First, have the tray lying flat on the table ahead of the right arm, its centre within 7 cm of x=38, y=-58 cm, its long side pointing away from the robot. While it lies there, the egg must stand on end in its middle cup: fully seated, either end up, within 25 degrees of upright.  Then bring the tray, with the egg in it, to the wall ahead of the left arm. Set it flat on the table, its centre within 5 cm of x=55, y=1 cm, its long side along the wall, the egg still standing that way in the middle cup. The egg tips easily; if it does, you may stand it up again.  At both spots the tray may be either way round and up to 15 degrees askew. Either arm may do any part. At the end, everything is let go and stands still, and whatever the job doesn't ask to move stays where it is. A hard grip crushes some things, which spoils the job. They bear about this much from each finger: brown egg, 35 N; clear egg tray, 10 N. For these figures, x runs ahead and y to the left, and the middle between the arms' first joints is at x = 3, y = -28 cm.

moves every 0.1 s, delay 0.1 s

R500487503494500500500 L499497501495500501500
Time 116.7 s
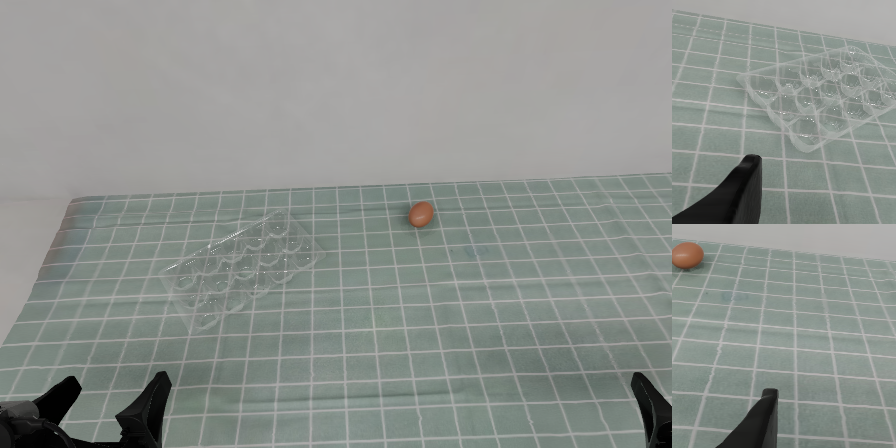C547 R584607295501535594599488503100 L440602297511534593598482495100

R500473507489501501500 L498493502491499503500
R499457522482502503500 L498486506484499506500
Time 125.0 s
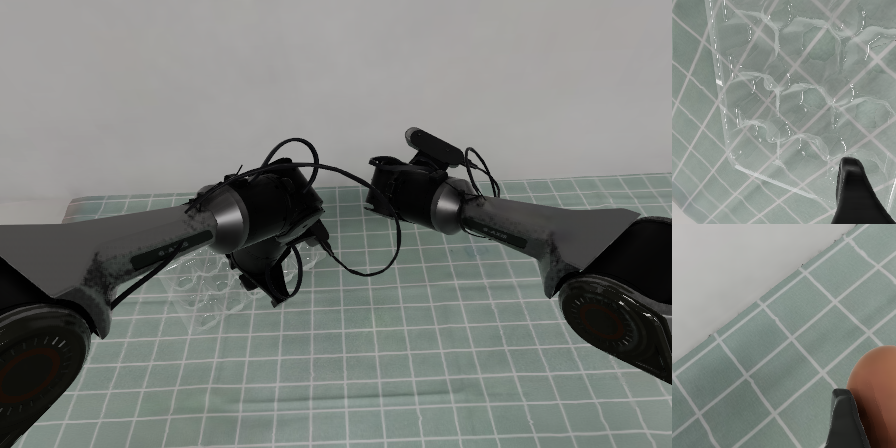C547 R531623375531575559578515440042 L462624340460588526550545426024

R547493461474510518500 L526514500
R546496459475510521500 L519518502500498500500
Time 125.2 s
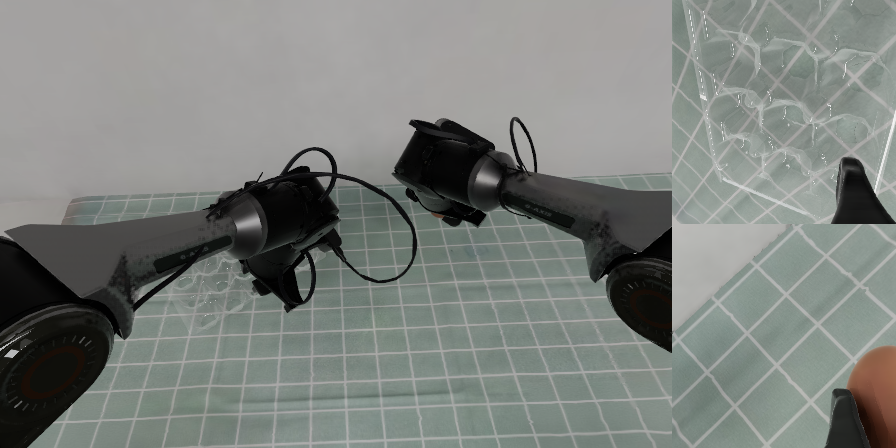C547 R538620369528584546573513433042 L466626340460588527550545426024

R543498459476510524500 L511522503499497501500
R540498460478511526500 L499524504498496503500
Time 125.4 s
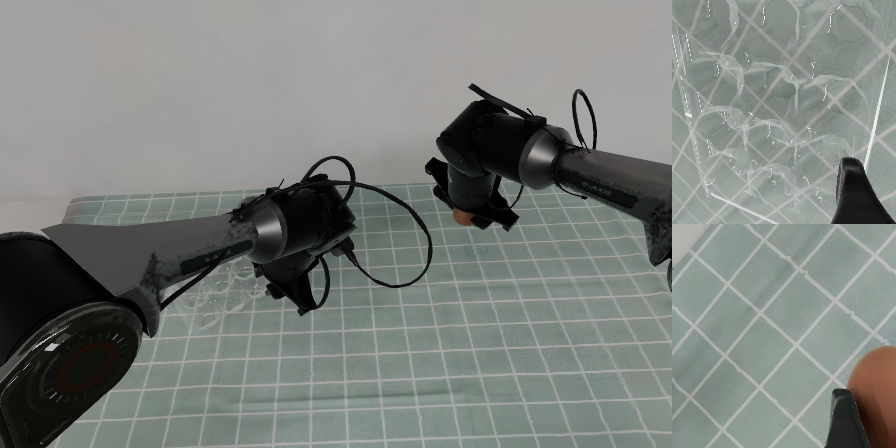C547 R546619363519593533567512426042 L470629340460588526550545426024

R538498461480512527500 L492525506497496504500
R536498462483513528500 L490522507499496503500
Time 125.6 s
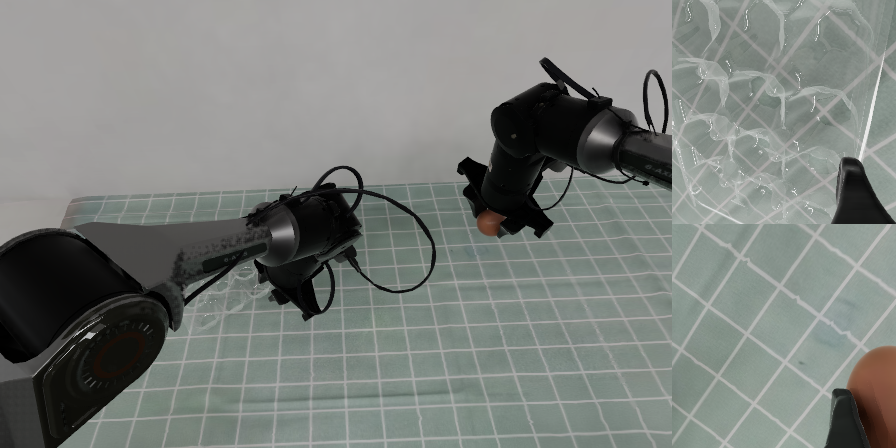C547 R553617356507598520559512420042 L470633340457587524550545426024

R534499464486514528500 L489519507500497502500
R532499466489516529500 L490514507
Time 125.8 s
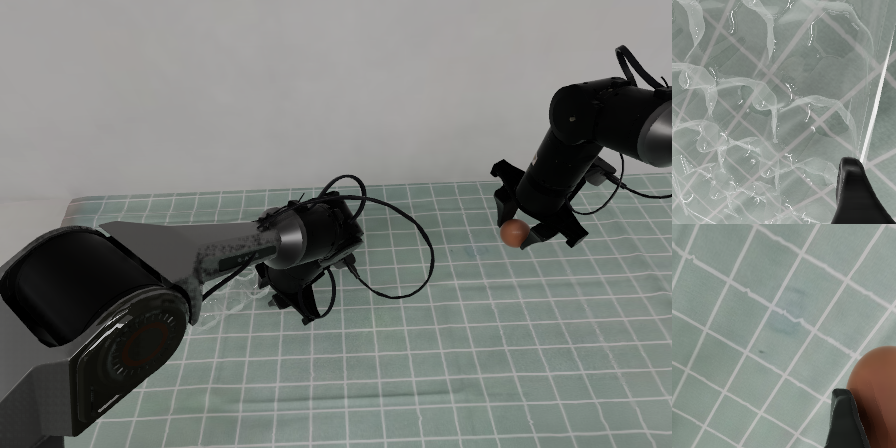C547 R560617350493599511550513414042 L469637341455587522549545425024

R530498469491518529500 L491512505
R527498471494520529500 L492509503
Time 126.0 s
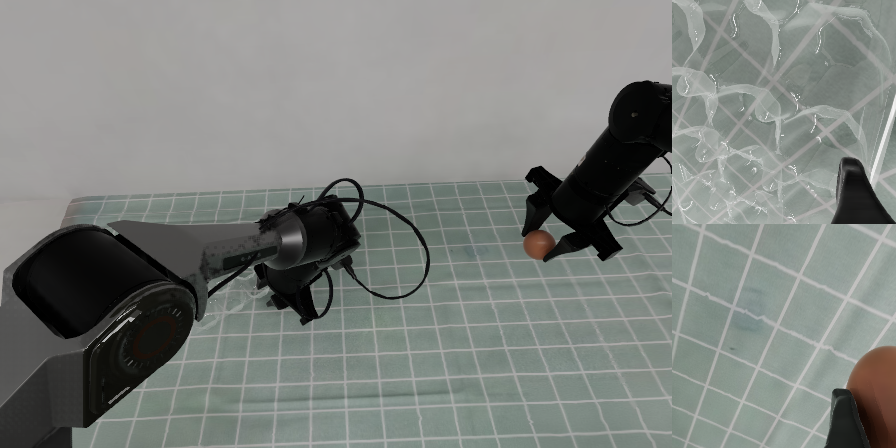C547 R566616344479598506539514409042 L468639342454586522550545426024

R526498473496521528500 L494506501
R523498477498520525500 L495504500
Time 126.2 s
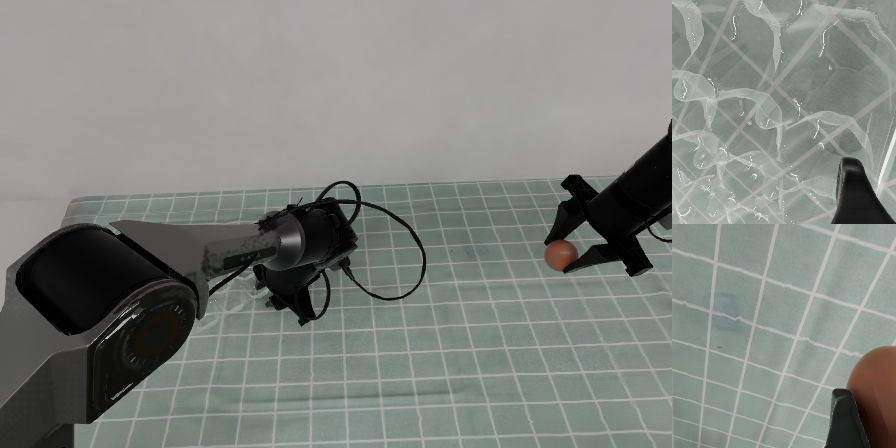C547 R571616339465593506525515404042 L467640343454586522550545426024

R520498481500520522500 L496503500
R514499487501516517500 L496503500
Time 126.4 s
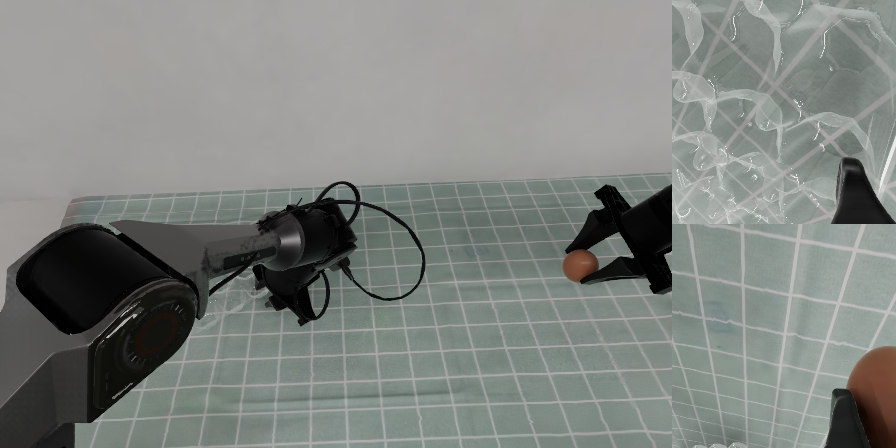C547 R576615335454588510511516402042 L467640343455586522550545426024

R510500491501512513500 L496503500
R505500497501507508500 L496503500500499500482
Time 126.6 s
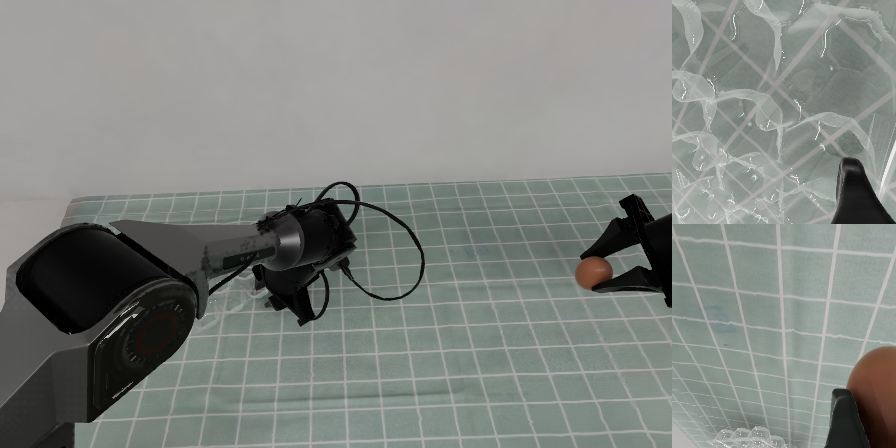C547 R578615333447584514500517401042 L467640343455586522550545426024

R502499500501503504500 L498502500500499500483
L499501500500500500494
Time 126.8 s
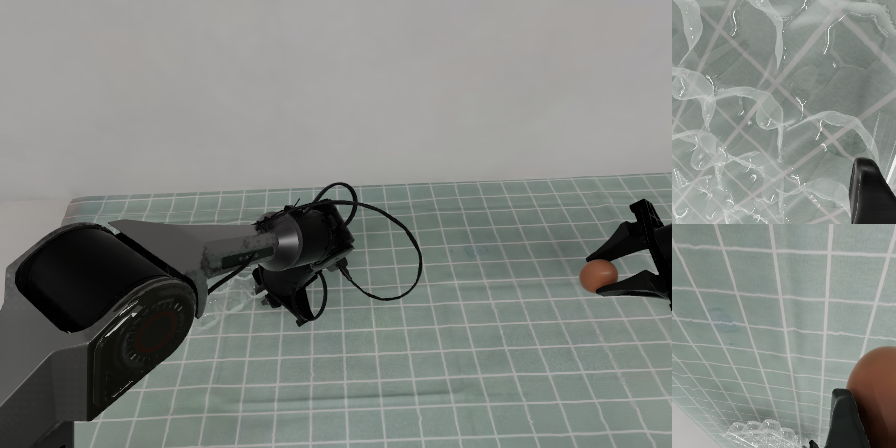C547 R579615332445582516496517402042 L466641343454586522551545427009

hold
hold
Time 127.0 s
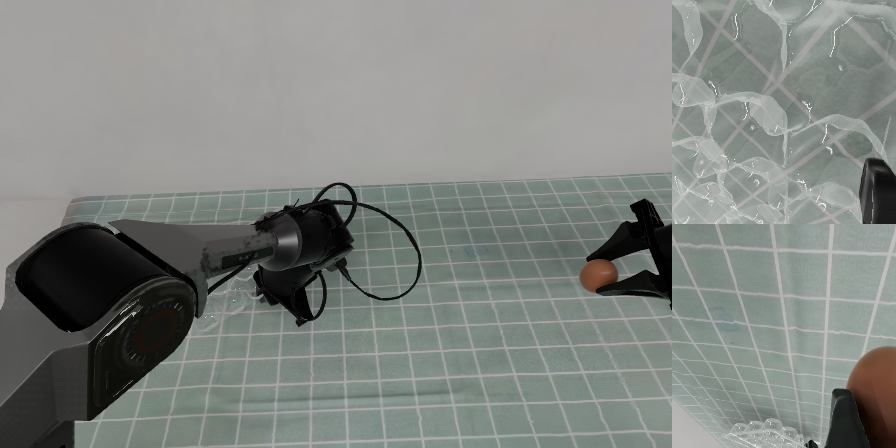C547 R579615332445582517496517402042 L466641343454586522551546427005

hold
hold
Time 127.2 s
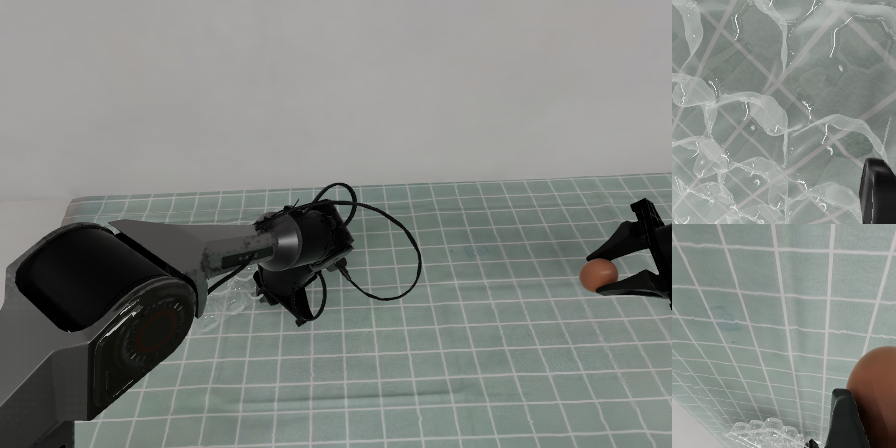C547 R579615332444581517496517402042 L466641343454586522551546427005

hold
hold
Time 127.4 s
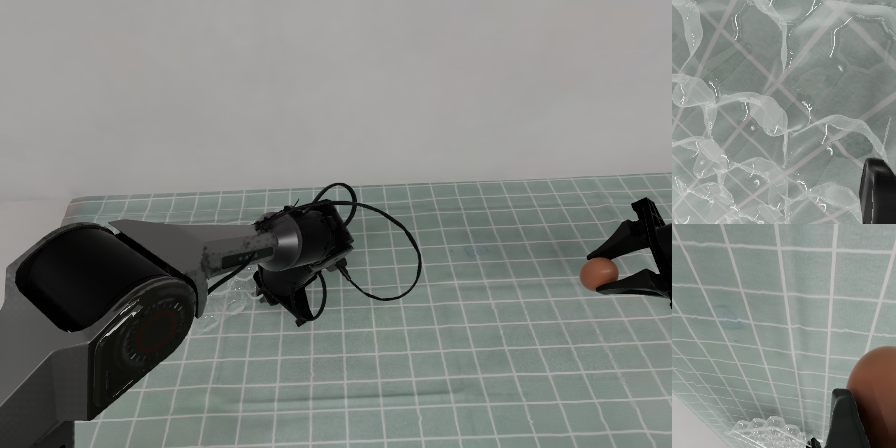C547 R579615332444581518495518402042 L466641343454586522550546427005

hold
L500500500500500500509
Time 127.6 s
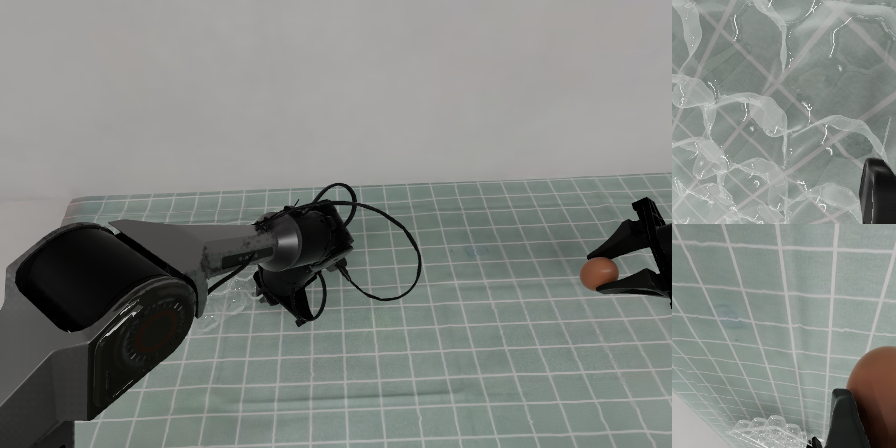C547 R579615333444581518495518402042 L466641343454586522550546427005

L500499500500500500509
L500499500500500500515
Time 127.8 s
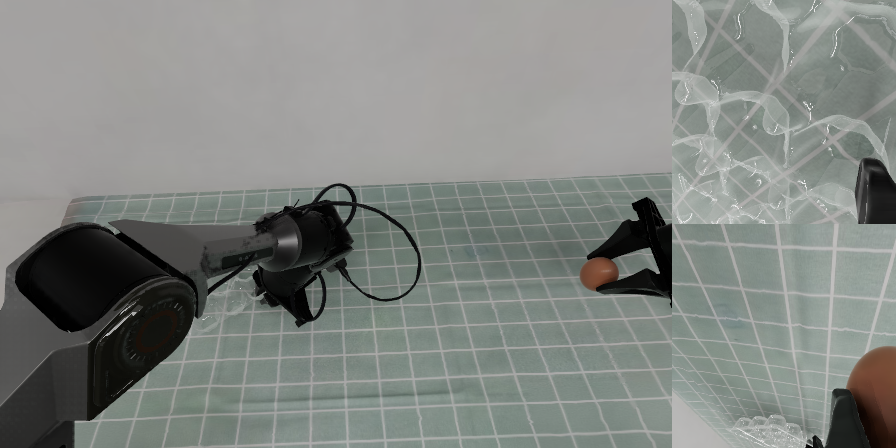C547 R579615332444581518495518402042 L466641343454586522550546427010

L500499500500500500511
L500499500500500500506
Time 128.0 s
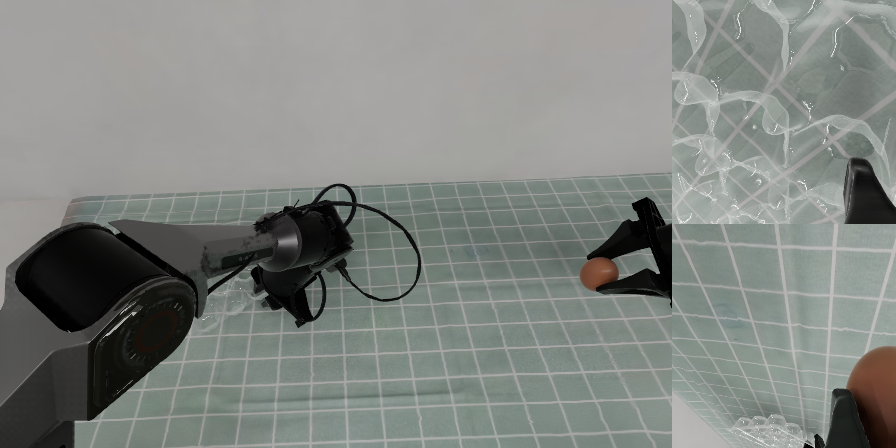C547 R579615332444581518495518402042 L466641343454586522550545427020

L500498500
hold
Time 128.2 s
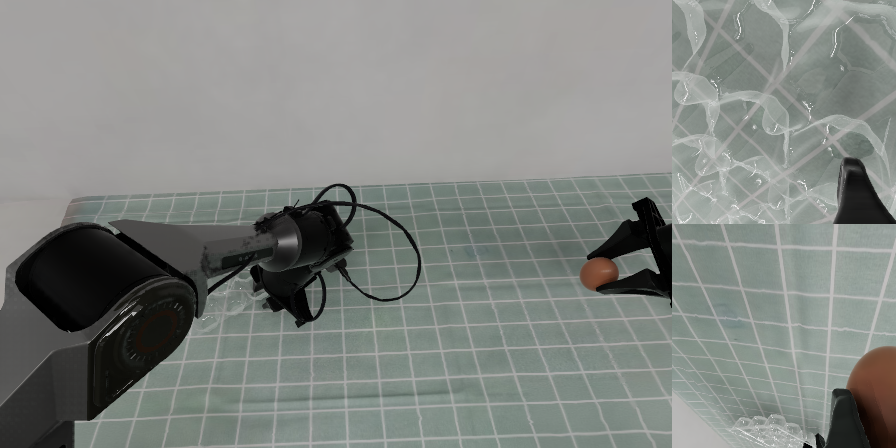C547 R579615332444581518495518402042 L466641343454586522550545427023

L500499500
L500499500500500500483
L500499500500500500483
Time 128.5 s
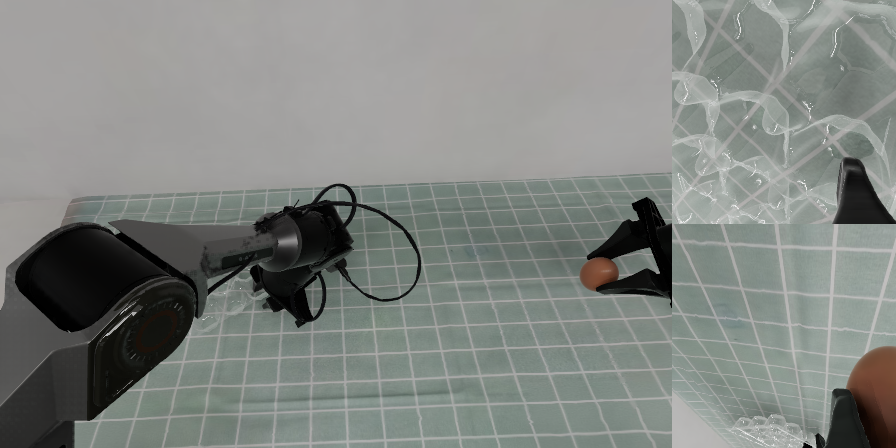C547 R579615332444581518495518402042 L466641343454586522550545427019

L500499500500500500492
hold
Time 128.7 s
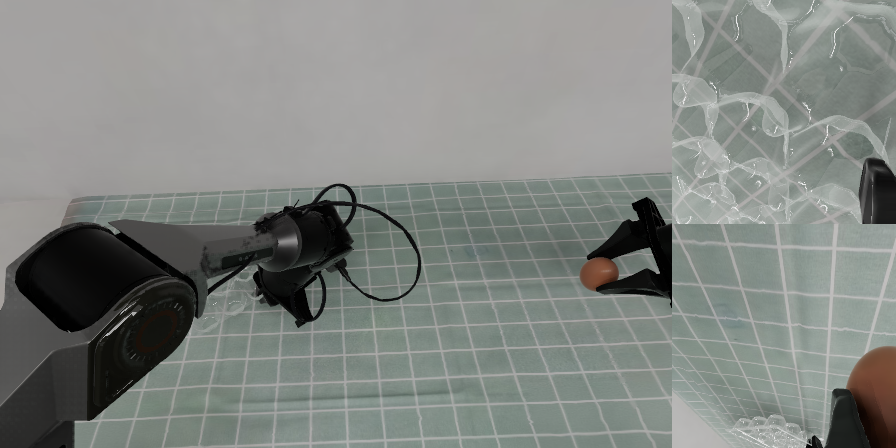C547 R579615332444581518495518402042 L466641343454586522550545427005

hold
hold
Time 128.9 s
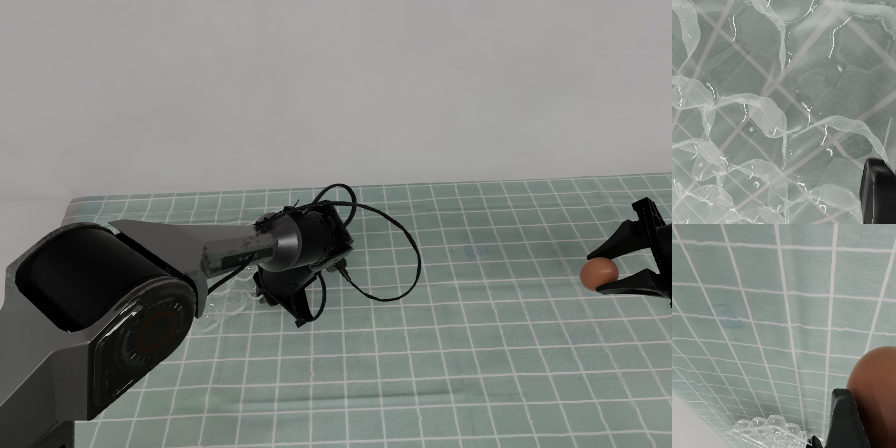C547 R579615332444581518495518402042 L466641343454586522550545427004

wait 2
L500496500
L500492500
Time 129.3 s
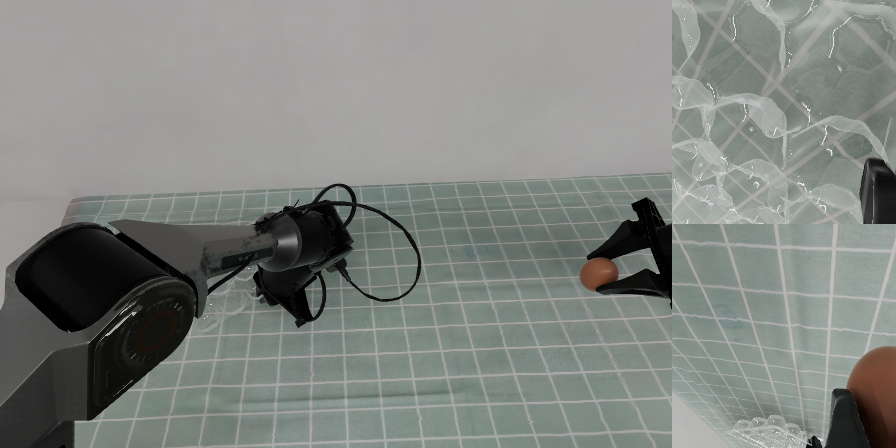C547 R579615332444581517495518402042 L466641343454586522550545426004

L500485500
L501481501
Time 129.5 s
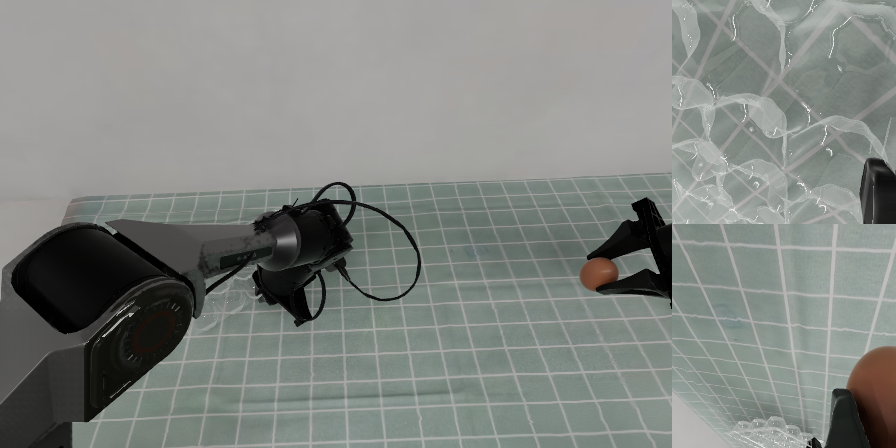C547 R579615332444581517495518402042 L465640342454586522550545426004

L501485501
L501492500
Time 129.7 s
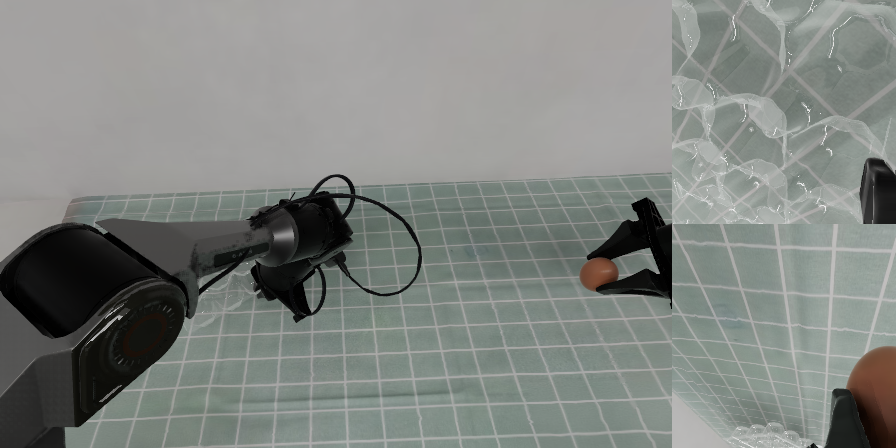C547 R579615332444581517495518402042 L465637343454586522550546426004

L501497500
hold
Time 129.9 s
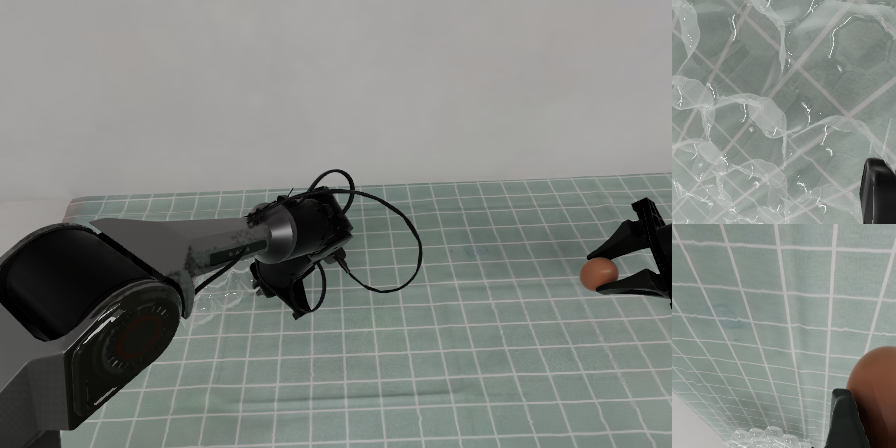C547 R579615332444581517495518402042 L465636343454586522550546426004

hold
hold
hold
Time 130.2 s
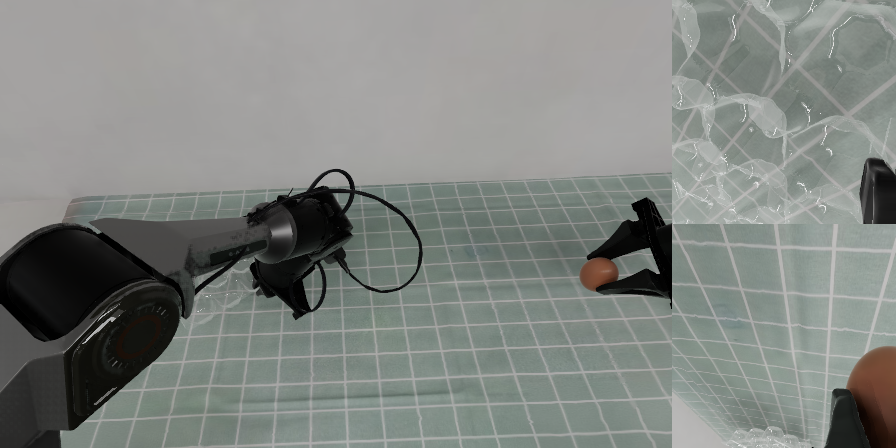C547 R579615332444581517495518402042 L465636343454586522550546426004

hold
hold
